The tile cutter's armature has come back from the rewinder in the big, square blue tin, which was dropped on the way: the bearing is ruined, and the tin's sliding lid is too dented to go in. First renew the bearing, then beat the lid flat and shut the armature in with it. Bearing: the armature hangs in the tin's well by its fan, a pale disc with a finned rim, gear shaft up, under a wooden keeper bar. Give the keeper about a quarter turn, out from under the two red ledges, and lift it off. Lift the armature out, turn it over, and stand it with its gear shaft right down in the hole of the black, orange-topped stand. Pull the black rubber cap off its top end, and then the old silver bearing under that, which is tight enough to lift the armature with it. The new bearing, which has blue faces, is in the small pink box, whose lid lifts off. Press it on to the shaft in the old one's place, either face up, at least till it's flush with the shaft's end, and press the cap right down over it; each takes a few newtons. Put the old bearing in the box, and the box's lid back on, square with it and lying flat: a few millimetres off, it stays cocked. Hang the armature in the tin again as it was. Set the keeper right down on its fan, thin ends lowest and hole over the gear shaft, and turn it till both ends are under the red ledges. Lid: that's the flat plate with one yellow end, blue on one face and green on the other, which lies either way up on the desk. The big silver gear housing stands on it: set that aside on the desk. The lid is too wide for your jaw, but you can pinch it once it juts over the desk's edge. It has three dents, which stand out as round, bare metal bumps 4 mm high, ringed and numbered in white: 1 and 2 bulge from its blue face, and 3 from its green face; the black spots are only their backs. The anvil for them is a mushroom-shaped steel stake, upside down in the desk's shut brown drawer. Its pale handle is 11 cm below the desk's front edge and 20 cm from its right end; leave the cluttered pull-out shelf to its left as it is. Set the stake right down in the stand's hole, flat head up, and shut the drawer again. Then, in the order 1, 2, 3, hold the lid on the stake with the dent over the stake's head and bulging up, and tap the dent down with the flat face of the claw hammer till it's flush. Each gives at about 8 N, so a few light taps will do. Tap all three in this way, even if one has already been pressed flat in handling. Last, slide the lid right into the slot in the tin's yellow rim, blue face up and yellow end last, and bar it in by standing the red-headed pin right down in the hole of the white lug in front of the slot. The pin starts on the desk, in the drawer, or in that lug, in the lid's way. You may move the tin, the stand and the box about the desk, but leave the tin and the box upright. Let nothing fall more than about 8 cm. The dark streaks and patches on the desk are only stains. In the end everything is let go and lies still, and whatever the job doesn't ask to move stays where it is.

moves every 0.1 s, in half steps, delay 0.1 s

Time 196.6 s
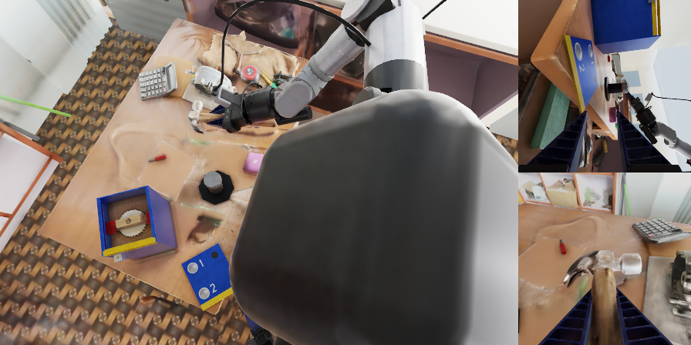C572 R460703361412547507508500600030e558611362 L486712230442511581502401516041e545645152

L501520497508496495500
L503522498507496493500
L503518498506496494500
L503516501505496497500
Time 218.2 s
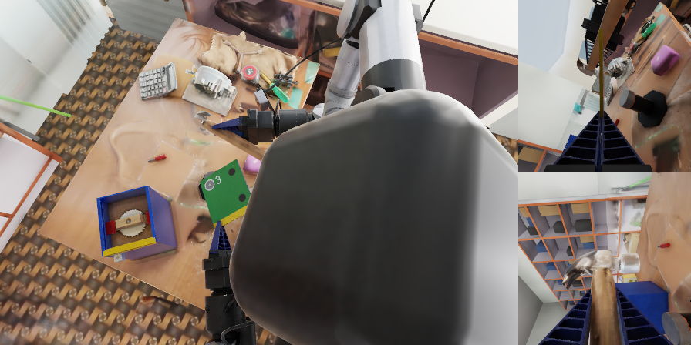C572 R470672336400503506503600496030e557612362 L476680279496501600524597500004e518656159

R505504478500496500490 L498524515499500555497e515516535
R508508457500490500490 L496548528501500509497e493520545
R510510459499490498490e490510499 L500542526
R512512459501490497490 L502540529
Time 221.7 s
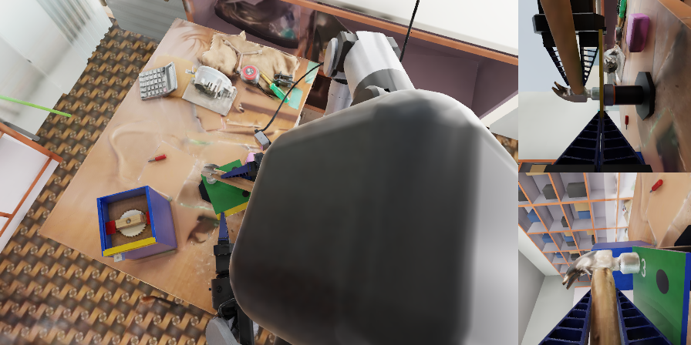C572 R475686307401501485501600496030e553628355 L475699288495500600500600500004e516662175

R513464509
R509496506
R500542500
R500540500
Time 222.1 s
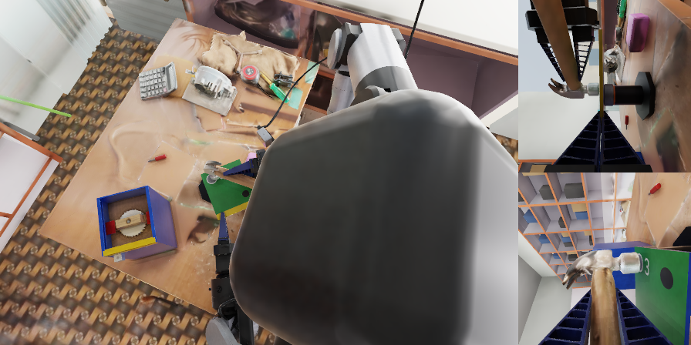C572 R476686308401501485502600496030e554626356 L475699288495500600500600500004e516662175

R502520503
R501492509
R496464512
R496498509
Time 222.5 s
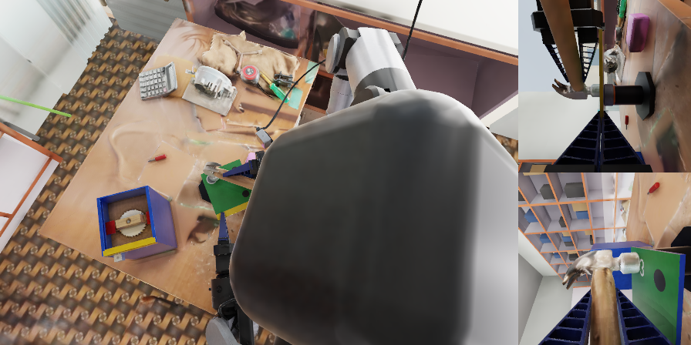C572 R476684309401504485504600497030e553628355 L475699288495500600500600500004e516662175

R496536500
R499538498
R501522502
R504518502
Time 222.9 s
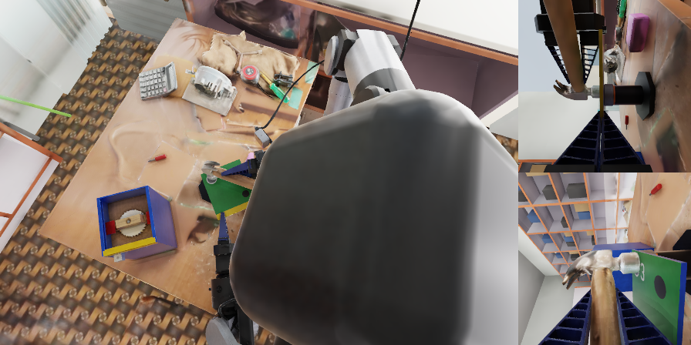C572 R475686309401500485500600496030e553627356 L475699288495500600500600500004e516662175

R505472504
R505426504
R500436500
R495476496
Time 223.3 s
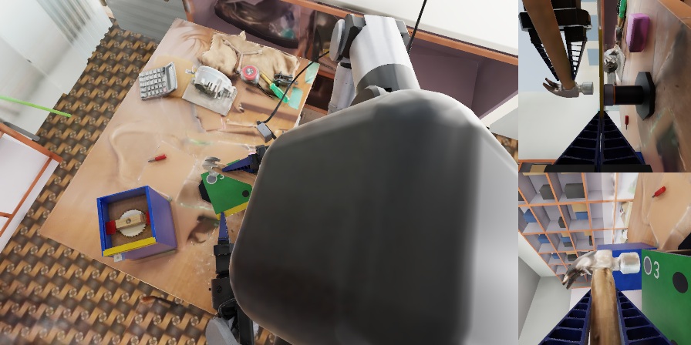C572 R476677309401503485504600497030e555621359 L475699288495500600500600500004e516662175

hold
hold
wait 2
R487498529509498499490
R479498558520496497490
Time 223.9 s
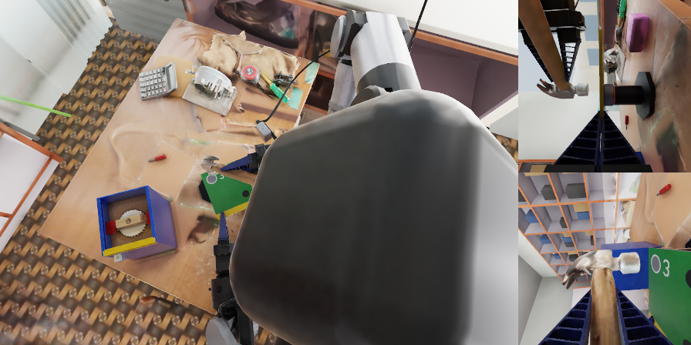C572 R475677310401504484505600499030e554618360 L475699288495500600500600500004e516662175

R473496574526498496490
R483496544515498498490
R483496541515498498490 L499476484
R482502554521496496490 L501450468
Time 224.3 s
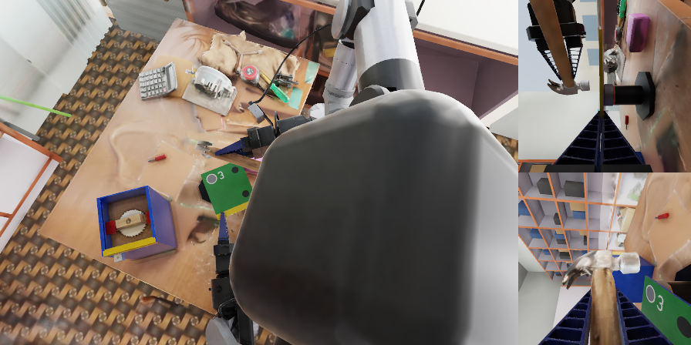C572 R471677323402510483508599515030e554609363 L474696285495501600500600499004e516661170

R477498569525498499490 L506436464
R480504555524498497490 L509430469
R483508544526496496490 L507430470
R484512543526496496490 L508428471
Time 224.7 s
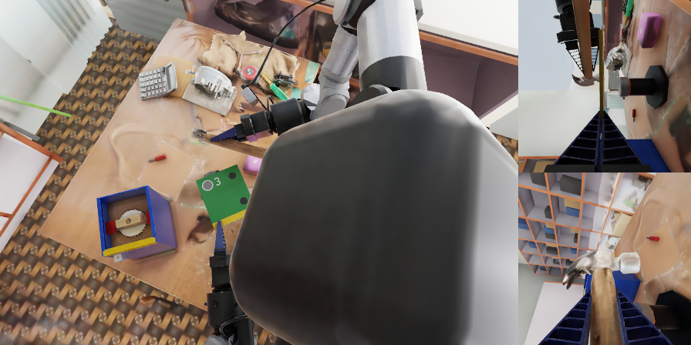C572 R468679332403516483510595530030e553604364 L475685278495501600500600499004e517657161

R487504529515498498490 L508454483
R487512529520498497490 L507480496505500455497
R485524540533496496490 L503494501507500409497
R485530545539496494490 L505494504507502401497e446482475
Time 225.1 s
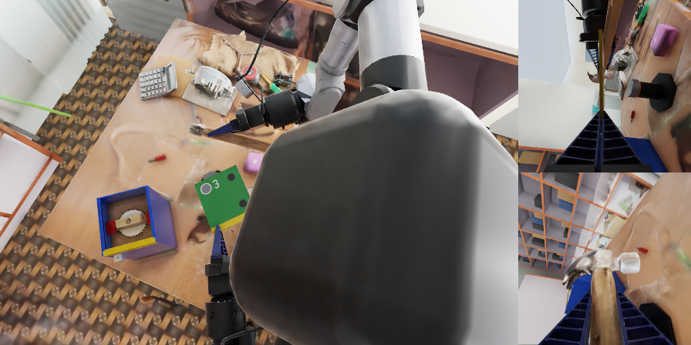C572 R465683339404522483512588547030e552602364 L475680276494501600534594501004e514653154

R486530542536496494490 L506492506507502401497e444480478
R487532536536496494490 L508494505506502400497
R485534536536496494490 L507494503506502400497
R487534532536494494490 L505494504506502400497
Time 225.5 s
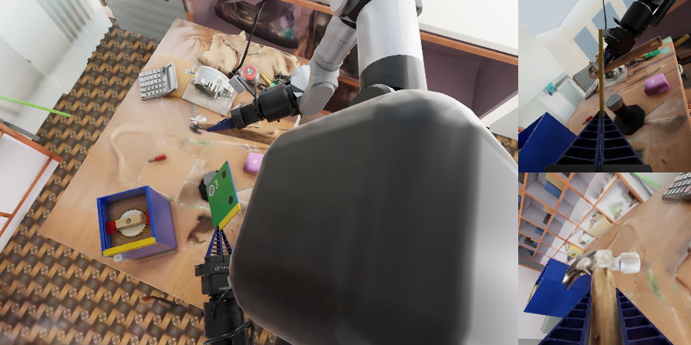C572 R463690346406531487514570570030e551602364 L475680276494501600590543505004e503649150

R486534535536494494490 L505494504507502399497
R486534535536496494490 L505492504508502400497
R485534533536496494490 L504496502507502401497
R485534533535496495490 L504496502506502400497
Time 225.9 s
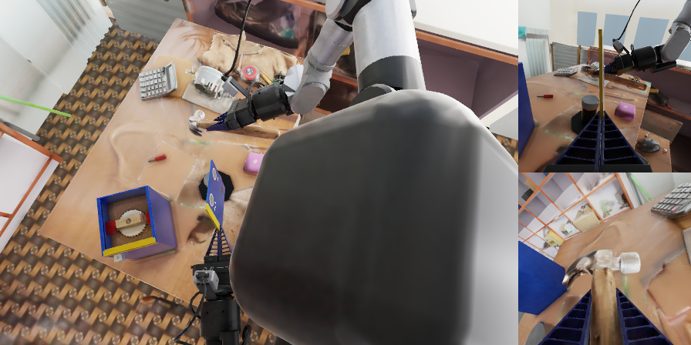C572 R461698352408539492513548587030e549605364 L475680276495501600594467505004e494646149

R486534535536496494490 L506496501506502400497
R488534533536496494490 L506496501506502400497
R487534532535496495490 L504496502506500400497
R486536535536496494490 L502496503507500399497
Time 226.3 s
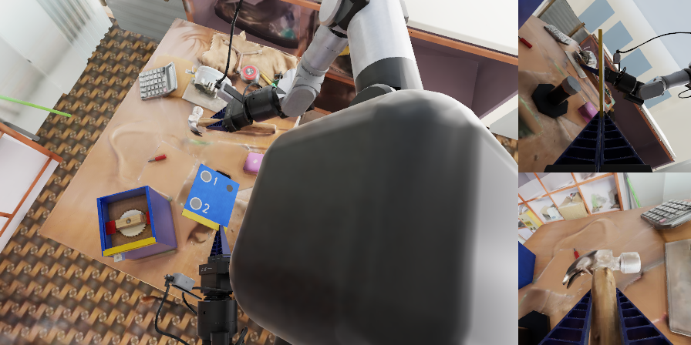C572 R459706358411545500511522597030e546609363 L475680276495501600542409503004e487643150

R486536535536496494490 L504496502508502400497
R488544526526496496490 L505496471507490446497
R493552519515498498490e492550484 L508492441501478490497
R500546514512500497490e498544485 L511492441501478497497
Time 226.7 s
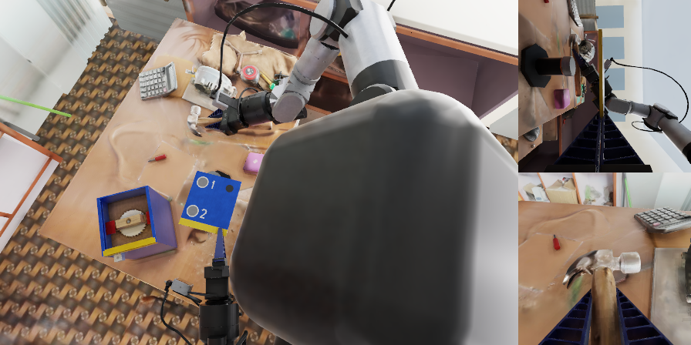C572 R457715363412547506508503600030e543616361 L476680270487501599501400501004e488641147

R504532514506502499490 L510488444503478498497
R499518510 L507486436504474500497
R498514508 L506492442502476499497
R500508507500500500522 L504490443502476499497
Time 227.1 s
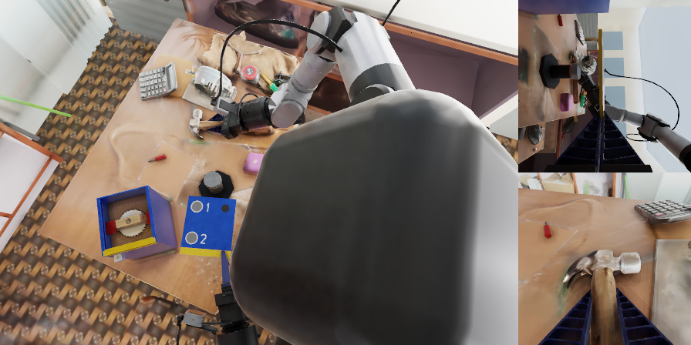C572 R457720364412547507508500600030e543621359 L478679258471501596501400501004e503638138

R502502503500500500522 L504486434503474498497
R502502503502502499517 L505490440503478498497
R504474502 L498492447502480499497
R504444502 L488490446502480499497
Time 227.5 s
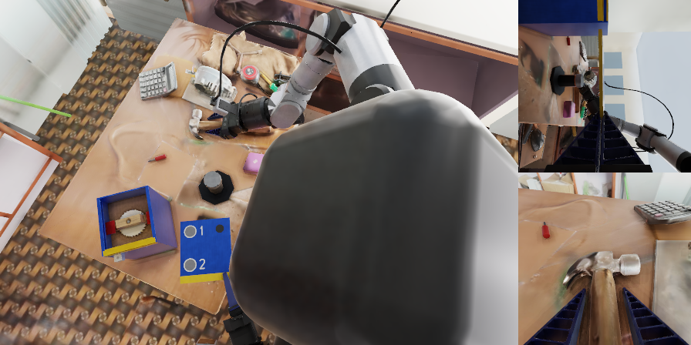C572 R457716364412547508509499600050e544618360 L478678244455501589500400501004e515632132

R502430503 L486490443501478502497
R501460497 L468490445501480502497
R501490497 L453492447502484499497
R504506500 L465492467501490502497
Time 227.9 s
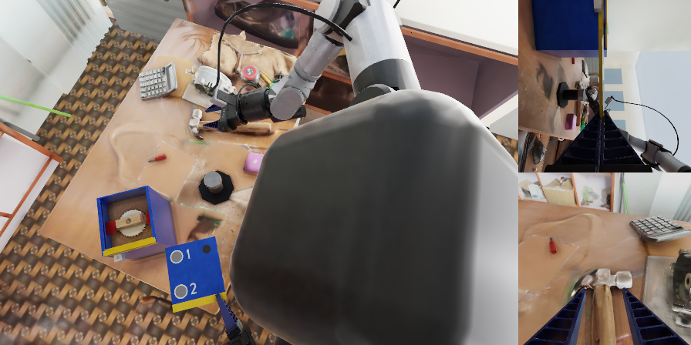C572 R456709364412547508509500600050e546612362 L471677234444501583500400501004e518629130

R504504502 L462496481
R504504502 L442494482
R504504502 L438492484501498502497
R503504501 L440494488
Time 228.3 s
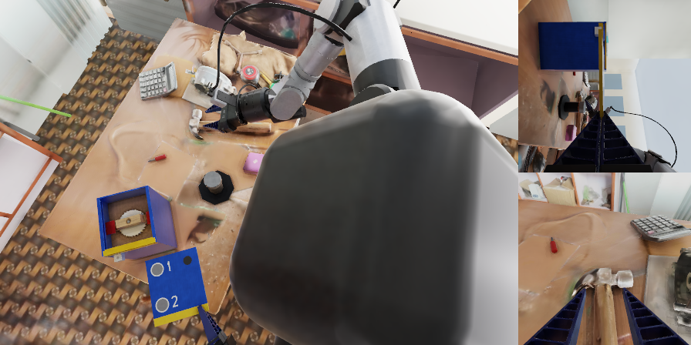C572 R456709364412547508509500600050e546612362 L462677230443501582499400501004e515627129

L437496490
L438494492
L456494494
L467496500
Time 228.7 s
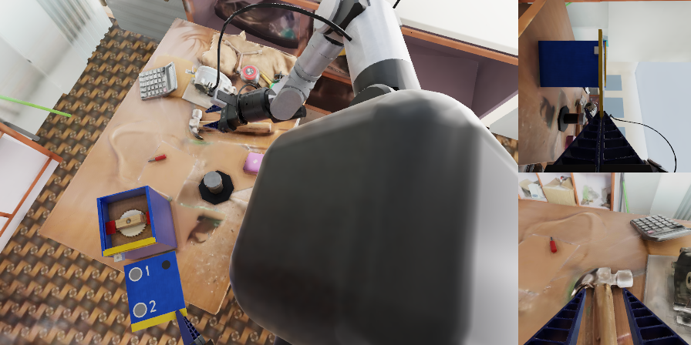C572 R456709364412547508509500600050e546612362 L451677228443501582499400501004e509627129

L470498505
L471496506
L475496506
L482496504
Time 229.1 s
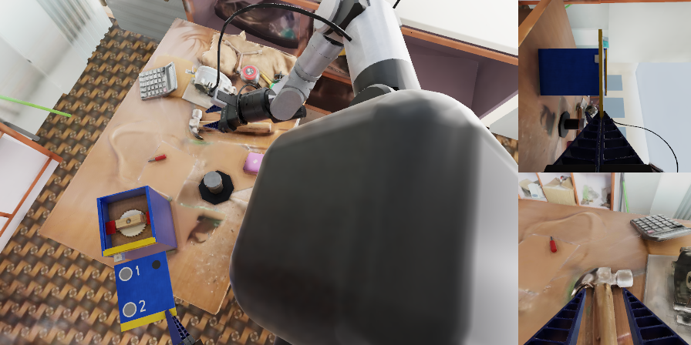C572 R457709364412547508509500600050e546612362 L446677229443501582499400501004e506628130

L484496505
L484496505
L484496505
L483496503
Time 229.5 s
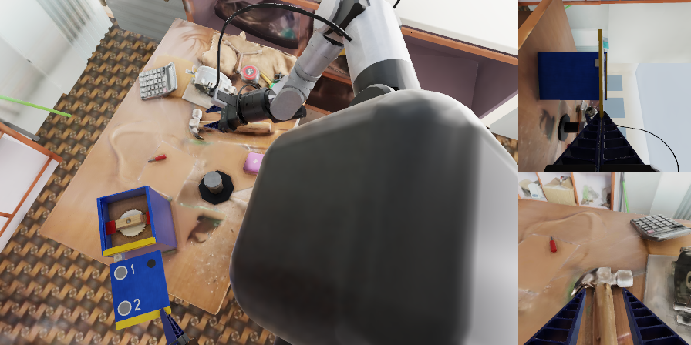C572 R457709364412547508509500600050e546612362 L444678230443501582499400501004e505629131

L488496503
L494494501
L498494501
L498496501
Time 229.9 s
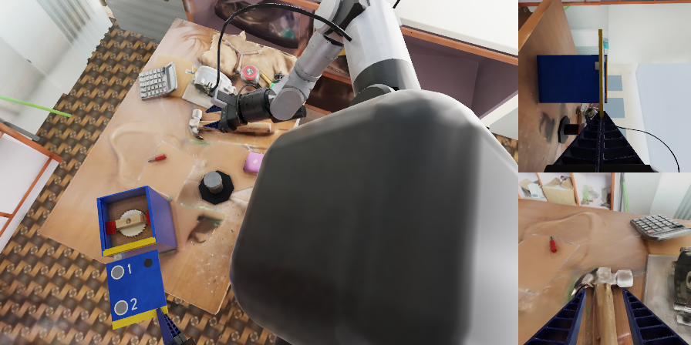C572 R457709364412547508509500600050e545612362 L442677230443501582499400501004e504630132

L498496501
L498496501
L498496501
L498496501
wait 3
R477502482500492500483 L501498506501498502497
R453504463500484500483 L503498512501496502497
R439500455499482503490 L504502514500496500497
R462498477501490502500 L503502508
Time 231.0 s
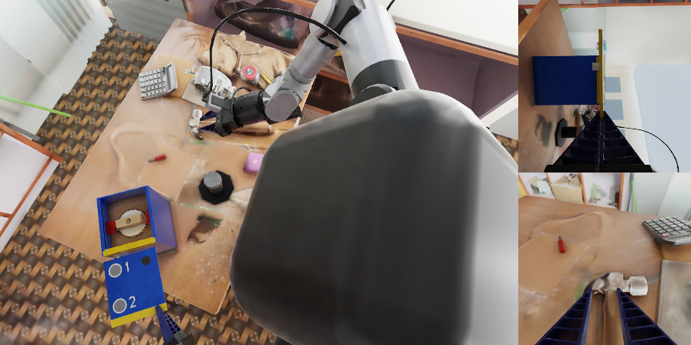C572 R450711358412547500500500600033e542614361 L442677232441500581501400500004e505631132

R462498477501488502500 L501502506
R449502464500484500500 L501502506
R437502457500482500500 L503502508499498498497
R462498477501490502500 L501500506
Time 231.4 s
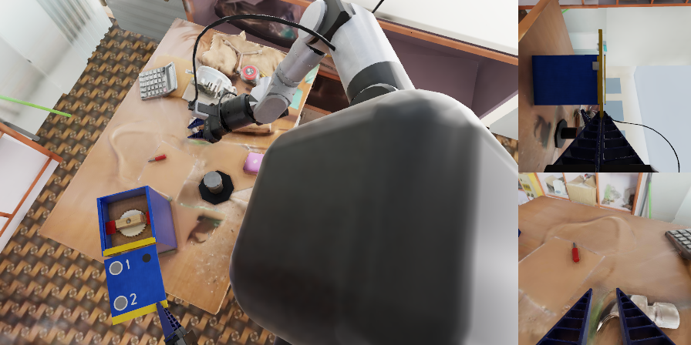C572 R440711351412547490489500599033e536617359 L442677233440500580501400500004e506632133

R465498477501490502500 L503502505
R452504464500484500500 L500502504
R439502455501482502500 L501502506
R464500480501490502500 L500500504
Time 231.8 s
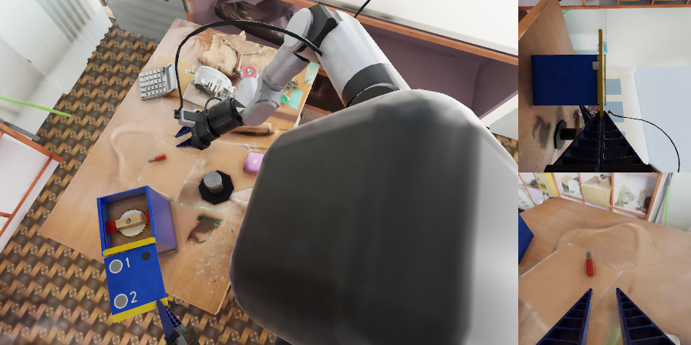C572 R431712344414547482479500598033e529619357 L442677234440500580500400500004e507633133

R469500481500490500500 L502500503
R465502477502488499500
R459498472501488502500 L502500503
R469500481501492502500 L502500503
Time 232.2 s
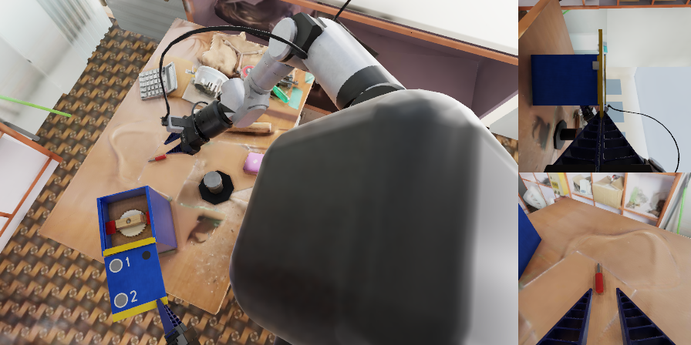C572 R425712339415547475472501596033e522620354 L442677235440500580500400500004e507633133

R477500486503494501500
R481498488500494500500
R487498491
R494498499 L499500506500502500497
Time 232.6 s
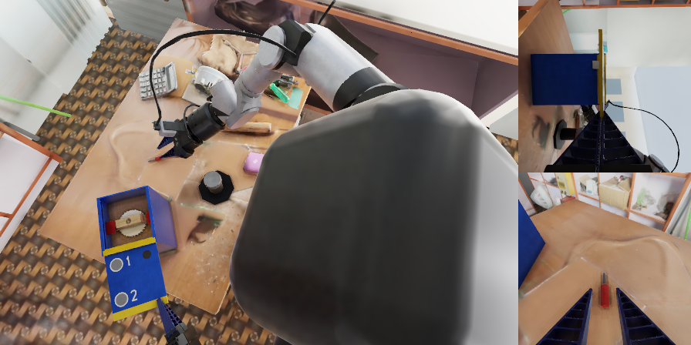C572 R421713336416547472469501595033e518621351 L442677235440500580500400500004e506633133

L494500509500506500497
Re508506502 L492500510
Re511506503 L492500510499504503497
L493502511
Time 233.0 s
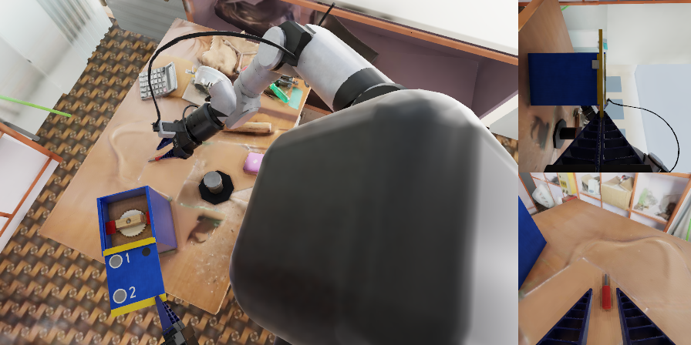C572 R421713336416547472468501595033e518622351 L441677237443500582500400500004e504633134

L494500509500502500497
L496500505
hold
hold
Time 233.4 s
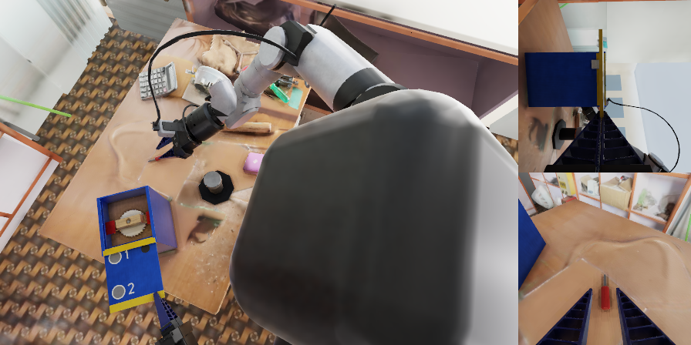C572 R421713336416547472468500595033e518622351 L440677238443500582500400500004e503634135

hold
hold
hold
R503518501 L496500519
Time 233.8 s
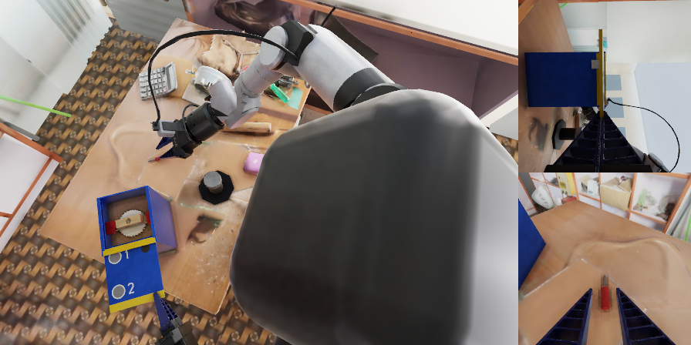C572 R421713336416547472468500595033e518623351 L440677238443500582500400500004e503635135

R505534504 L490500537
R506536501 L488498545
R504528502 L488498545
R500524500 L486500546
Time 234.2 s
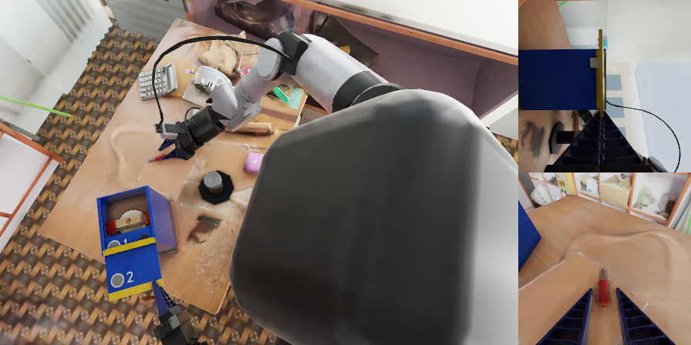C572 R421718337416547472469500595033e517627348 L438677247443500582500400500004e502639139

R502526499 L486500546
R503516501 L488500545
R503506501 L488498545
R502502499502500499468 L485500545
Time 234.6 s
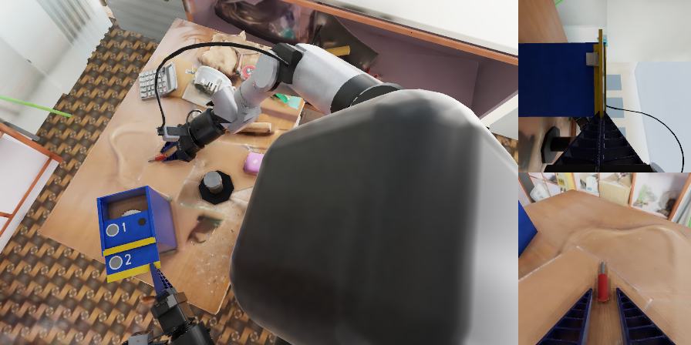C572 R421721337416547472469500595033e516629345 L436677256443500582500400500004e502645145

R501502497502500499468 L485500545
R499484498500500500483 L493500526
R498470501500500500489 L497500507
R497466499498500501489e518480524
